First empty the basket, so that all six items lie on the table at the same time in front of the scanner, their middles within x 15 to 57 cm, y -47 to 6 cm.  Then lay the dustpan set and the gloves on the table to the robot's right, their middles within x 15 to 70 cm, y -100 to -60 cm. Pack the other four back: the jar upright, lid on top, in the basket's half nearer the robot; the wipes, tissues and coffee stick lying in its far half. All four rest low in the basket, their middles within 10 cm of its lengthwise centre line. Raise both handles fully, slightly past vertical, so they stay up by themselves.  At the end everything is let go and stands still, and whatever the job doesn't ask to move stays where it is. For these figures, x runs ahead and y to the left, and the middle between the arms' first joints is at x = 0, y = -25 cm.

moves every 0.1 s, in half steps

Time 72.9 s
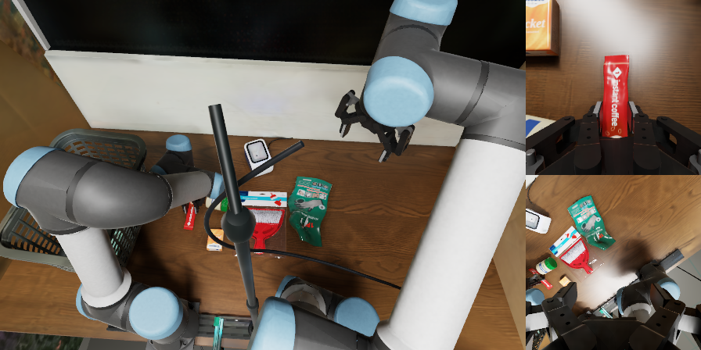C557 R554628350500600500573501432085 L438766383501595470400502504029

L500504498500500500517
L500502500500500500517
L500502500500500500511
hold
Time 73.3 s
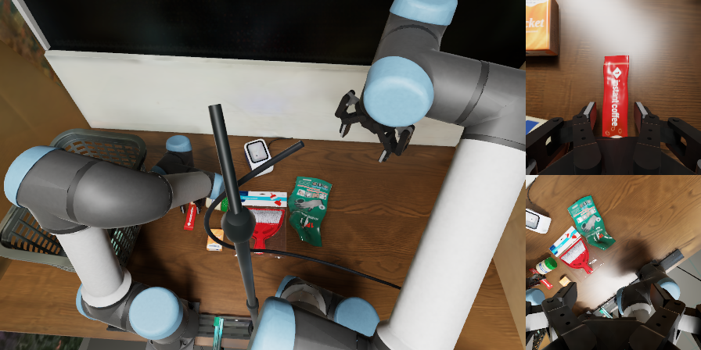C557 R554628350500600500573501432085 L438766383501595470400502504045

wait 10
L500480500
L500462500
L500408500
L500362502500498500500
L500316502500496500500
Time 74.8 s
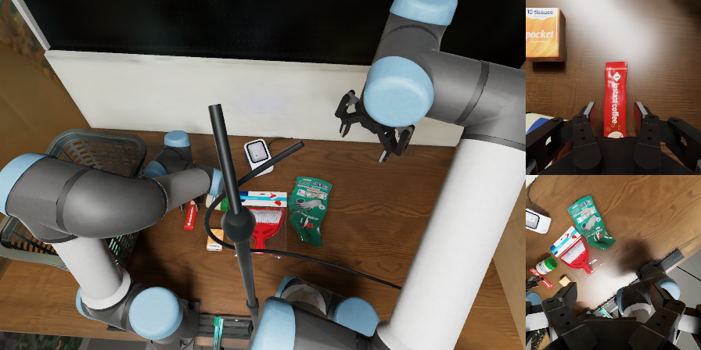C557 R554628350500600500573501432085 L438758383501595470400502504045

L500286502500494500500
L500266502500492500540
L500256500500490500540
L488254492500490500540
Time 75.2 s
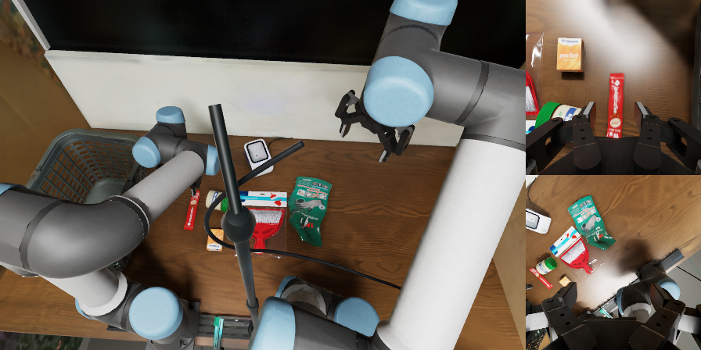C557 R554628350500600500573501432085 L438732383501595469400502501053

L478252486500490500539
L454274470500488500525
L432294457498486500510
L395328433498478500500
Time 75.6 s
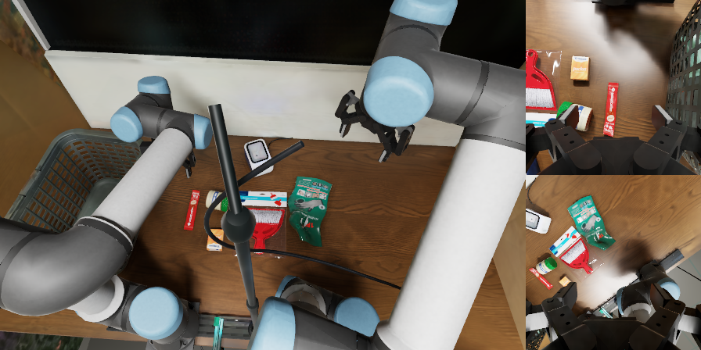C557 R554628350500600500573501432085 L434705380502595469400501497085

L363358413496470500500
L335398395496466500500
L315430383496464500500
L305462376496464500500
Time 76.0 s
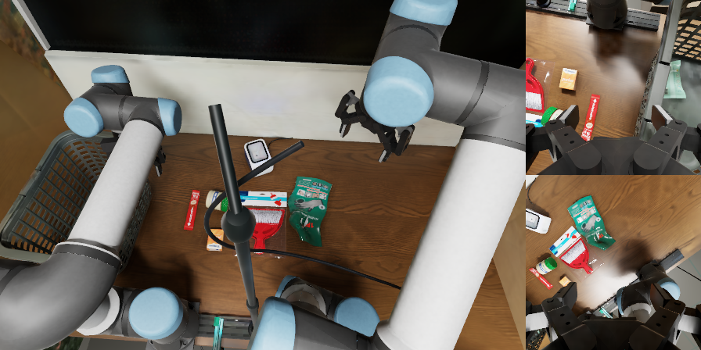C557 R554628350500600500573501432085 L415692369506594467401501484085

L299484372496466500500
L305514376496464500500
L313540377494462500500
L337578391496470500500
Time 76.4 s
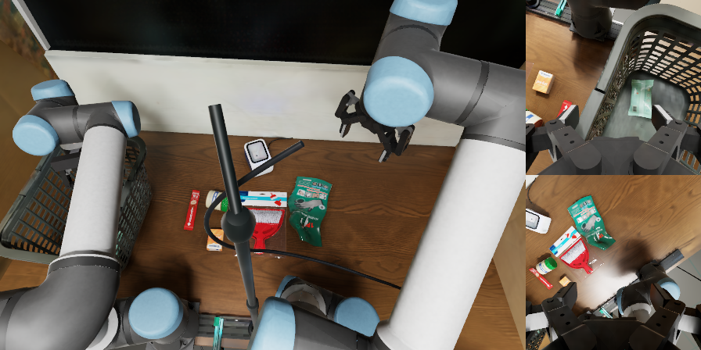C557 R554628350500600500573501432085 L392692355511594467405501470085

L357610405496478500500
L393654427498486500500
L422688447500492500500
L450712464
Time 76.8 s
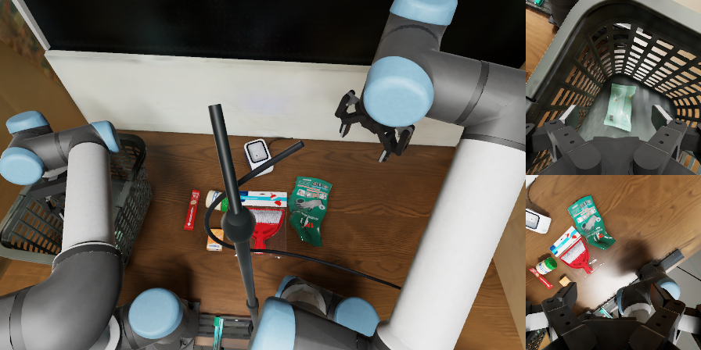C557 R554628350500600500573501432085 L378709346514593467407500463085

L472728478
L486714486
L494698490
L498654492
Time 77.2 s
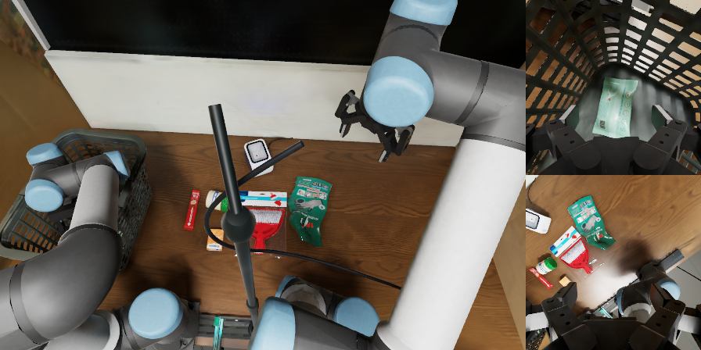C557 R554628350500600500573501432085 L375734344514593467407500462085

L498618494
L498576494
L498544496
L498524496
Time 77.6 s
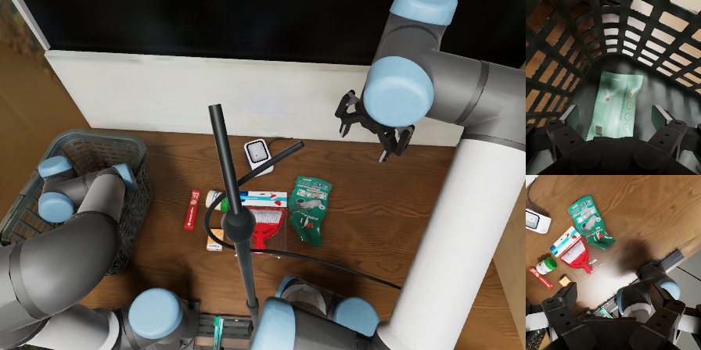C557 R554628350500600500573501432085 L375745344514593467407500462085

L498512498
L498506498
hold
hold
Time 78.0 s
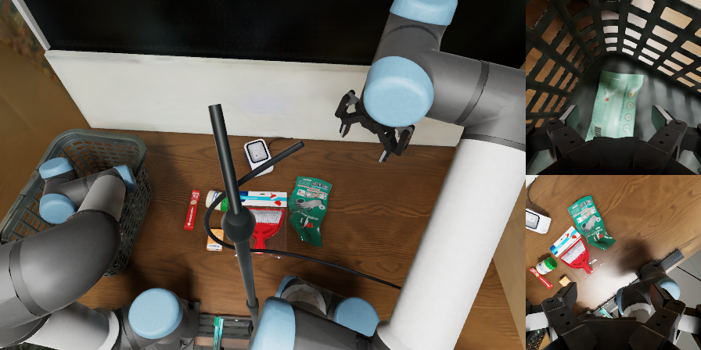C557 R554628350500600500573501432085 L375747344514593467408500462085

hold
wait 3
L500510502500500500460
L500524504500502500460
L500530506500502500460
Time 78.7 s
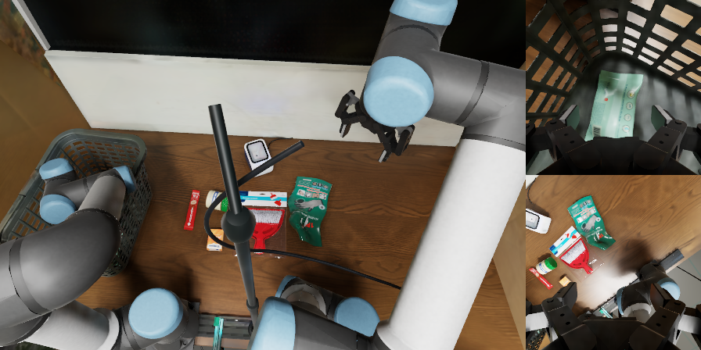C557 R554628350500600500573501432085 L375748344514593467408500462077

L500540506
L500546506498502502466
L500544506498502502481
L500542506500502500491
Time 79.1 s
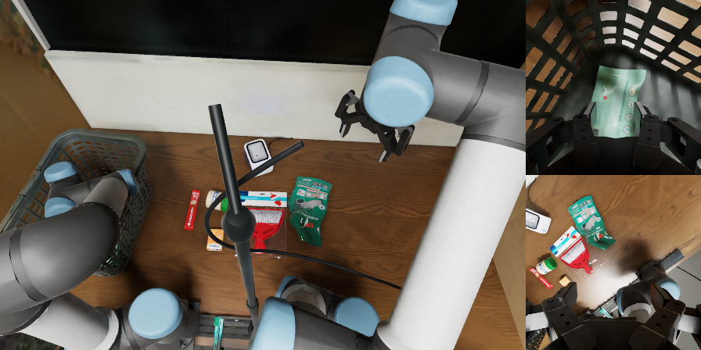C557 R554628350500600500573501432085 L375753344513593467407500463040

L502540506500502500492
L502530504
L502520504
L502514502
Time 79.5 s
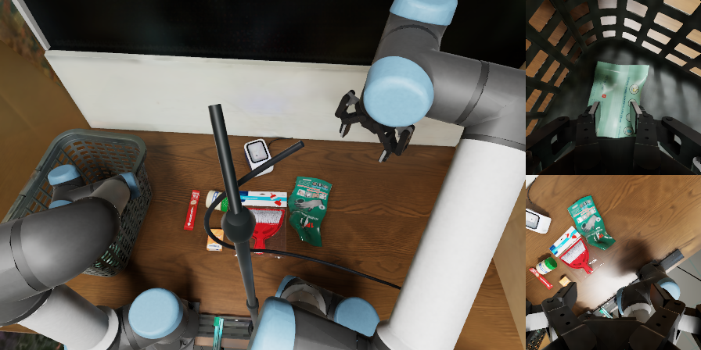C557 R554628350500600500573501432085 L374756344513593467407500463036

L502508502
L498504504500490500500
L496502506500478500500
L490500508500464500500
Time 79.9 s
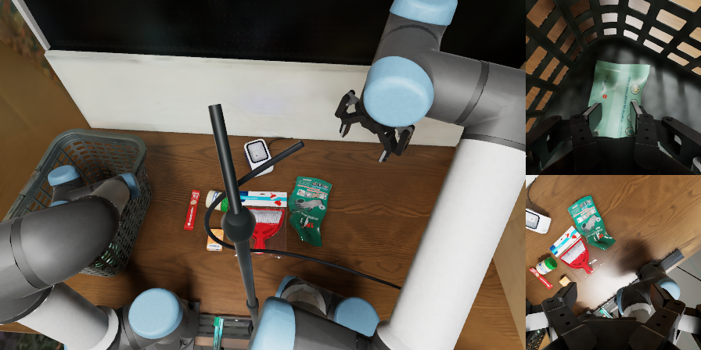C557 R554628350500600500573501432085 L374757345514593467408500460036

L486500512500452500500
L482498514500444500500
L480498514500440500500
L480498516500438500500
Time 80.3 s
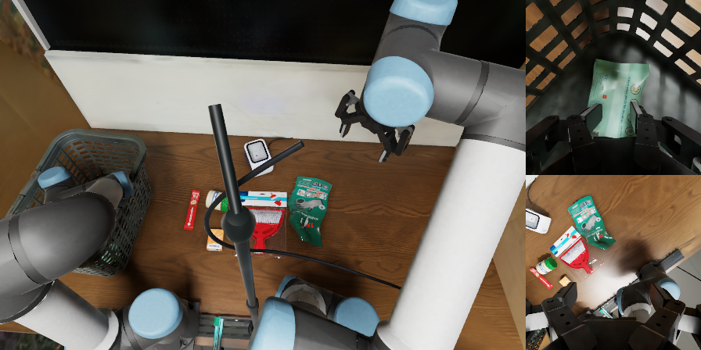C557 R554628350500600500573501432085 L372757346521593471419500441036

L478498516500438500500
L480498516500444500500
L482498514500450500500
L486498512500464500500
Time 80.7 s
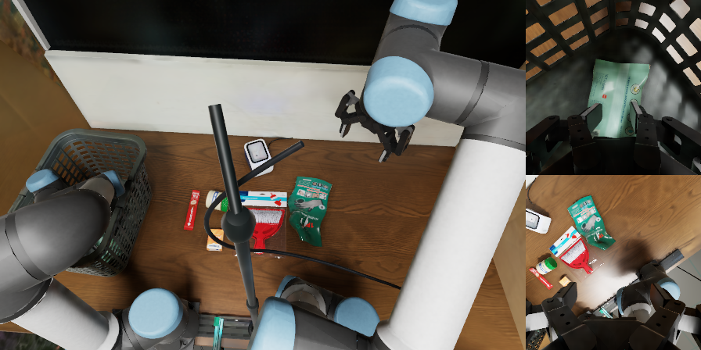C557 R554628350500600500573501432085 L370757347527593476435499424036

L492498510500476500500
L494484508500486500500
L496472506502494500500
L498454506500498500540
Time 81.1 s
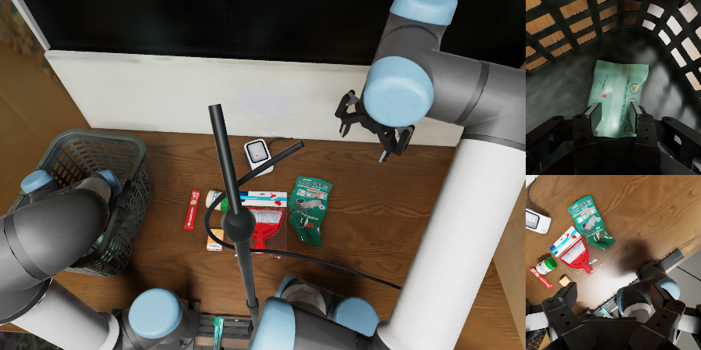C557 R554628350500600500573501432085 L369756347529593478441499419036

L500440504500502498540
L500446504496510494540
L502454502494520492540
L502466502490528488534
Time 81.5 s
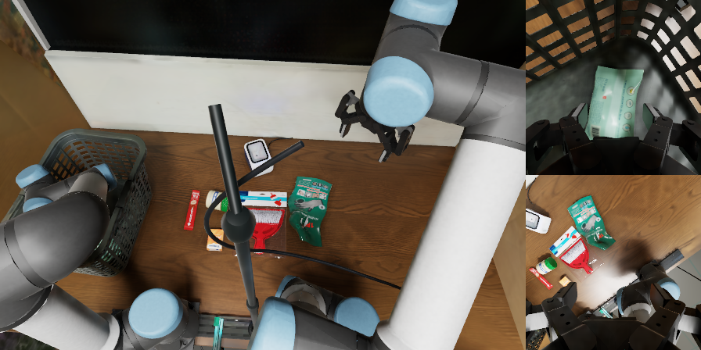C557 R554628350500600500573501432085 L369750347530592475438499421071

L502474502488536486520
L502480502486536484509
L502484504488534486508
L502490504490528488500
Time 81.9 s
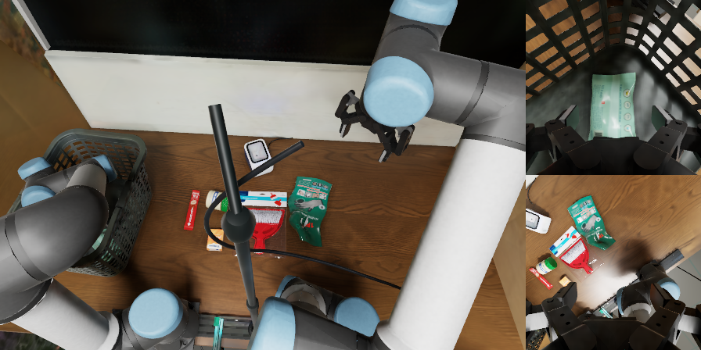C557 R554628350500600500573501432085 L370748347531589466428499431085

L502492504492520492500
L502496504496514494500
L502498504498508496500
L500500504
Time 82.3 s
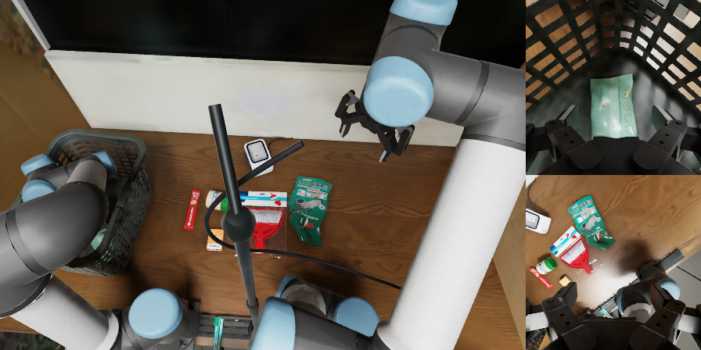C557 R554628350500600500573501432085 L370747347532587462423500436085

L500502506
L500500500
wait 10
L502512502500496502500
L502524502500492502500
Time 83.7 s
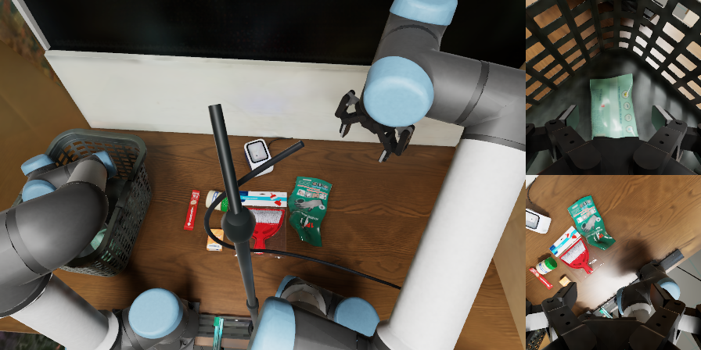C557 R554628350500600500573501432085 L370748347532587462423500436085

L504544504502486502500
L506560504502482504500
L504568502502484502500
L504570502502488502500
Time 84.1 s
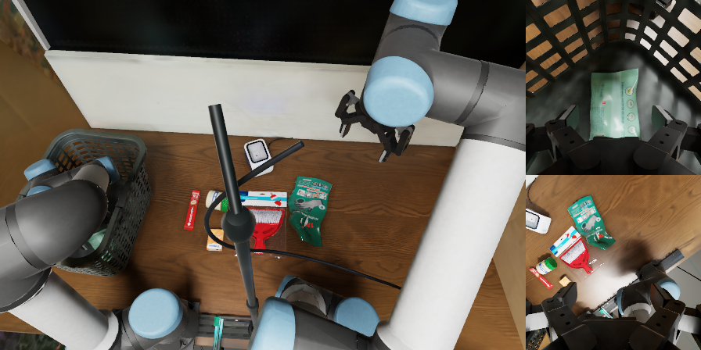C557 R554628350500600500573501432085 L370754347533588465427500432085

L502562500502492500500
L502552500
L502538498
L502524498
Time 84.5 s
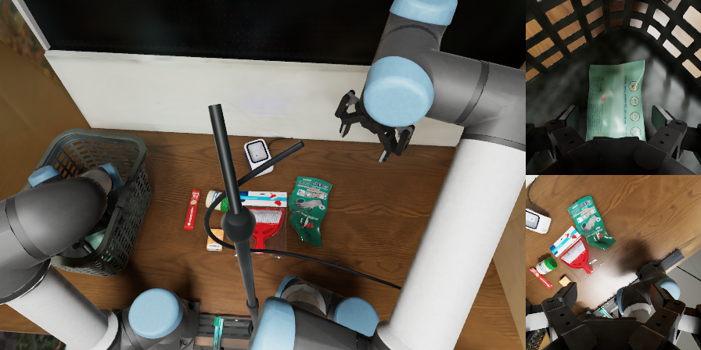C557 R554628350500600500573501432085 L370760348533588466428500430085

L502516498
L502510498
L502506500498500500460
L502504500498500500460
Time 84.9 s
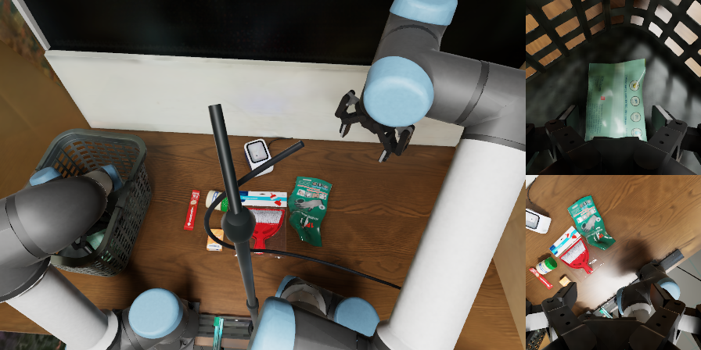C557 R554628350500600500573501432085 L370761347533588466429500430085

L500504500498500500460
hold
L500502500500500500460
L500500500500500500460
